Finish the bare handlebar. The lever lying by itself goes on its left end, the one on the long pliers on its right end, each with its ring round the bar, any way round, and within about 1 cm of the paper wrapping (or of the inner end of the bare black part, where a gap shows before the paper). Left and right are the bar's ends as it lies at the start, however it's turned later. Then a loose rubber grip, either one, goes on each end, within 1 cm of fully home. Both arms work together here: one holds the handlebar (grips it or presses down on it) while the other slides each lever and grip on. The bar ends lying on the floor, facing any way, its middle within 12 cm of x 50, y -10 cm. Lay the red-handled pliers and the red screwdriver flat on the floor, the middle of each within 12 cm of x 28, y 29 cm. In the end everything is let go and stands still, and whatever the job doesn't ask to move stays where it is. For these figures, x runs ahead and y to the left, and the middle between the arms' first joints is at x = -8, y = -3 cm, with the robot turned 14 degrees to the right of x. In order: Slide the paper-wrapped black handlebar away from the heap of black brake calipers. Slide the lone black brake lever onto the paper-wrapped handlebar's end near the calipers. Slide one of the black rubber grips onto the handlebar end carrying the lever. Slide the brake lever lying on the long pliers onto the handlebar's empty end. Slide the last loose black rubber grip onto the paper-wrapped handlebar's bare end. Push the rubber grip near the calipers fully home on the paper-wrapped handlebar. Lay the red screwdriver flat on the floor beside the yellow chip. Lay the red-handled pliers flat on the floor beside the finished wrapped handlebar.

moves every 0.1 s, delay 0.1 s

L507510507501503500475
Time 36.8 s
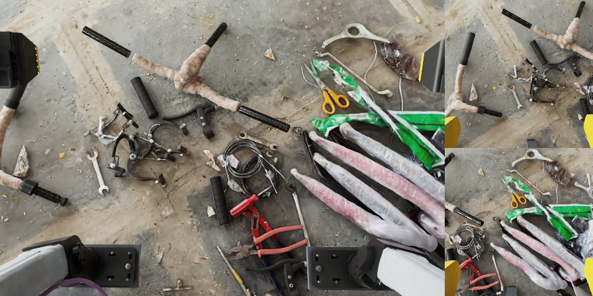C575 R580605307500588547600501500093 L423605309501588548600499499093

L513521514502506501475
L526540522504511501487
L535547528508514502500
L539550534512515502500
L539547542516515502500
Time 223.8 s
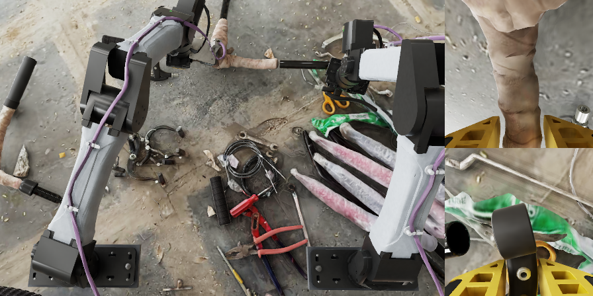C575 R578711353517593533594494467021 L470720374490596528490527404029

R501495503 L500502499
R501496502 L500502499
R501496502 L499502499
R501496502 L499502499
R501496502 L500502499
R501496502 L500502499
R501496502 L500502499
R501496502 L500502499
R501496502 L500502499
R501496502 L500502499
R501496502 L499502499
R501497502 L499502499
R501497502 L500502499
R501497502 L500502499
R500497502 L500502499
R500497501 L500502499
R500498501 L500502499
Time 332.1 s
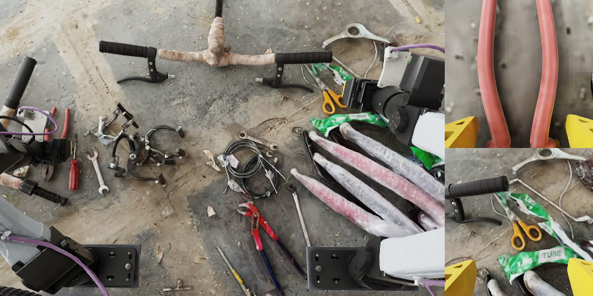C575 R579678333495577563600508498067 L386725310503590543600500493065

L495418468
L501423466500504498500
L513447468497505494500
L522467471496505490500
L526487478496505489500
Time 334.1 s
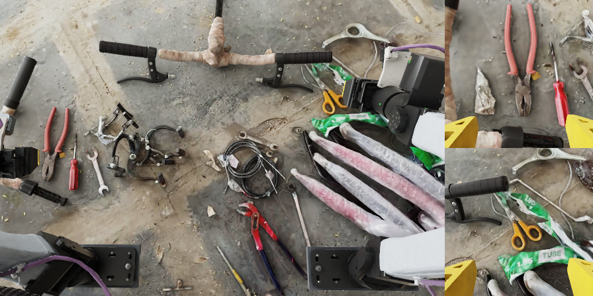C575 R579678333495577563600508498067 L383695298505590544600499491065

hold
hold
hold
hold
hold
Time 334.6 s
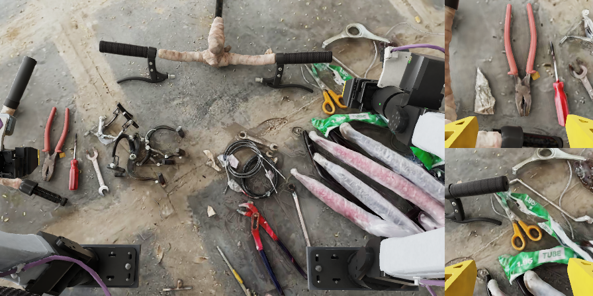C575 R579678333495577563600508498067 L383695298505590544600499491065

hold
hold
hold
hold
hold
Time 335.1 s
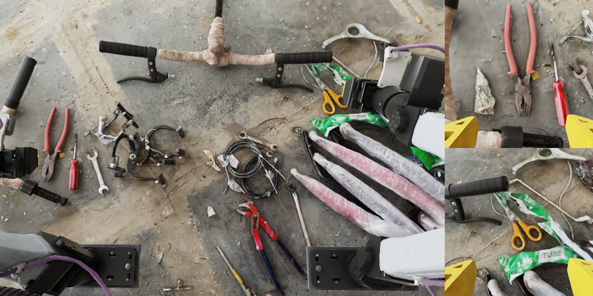C575 R579678333495577563600508498067 L383695298505590544600499491065

done
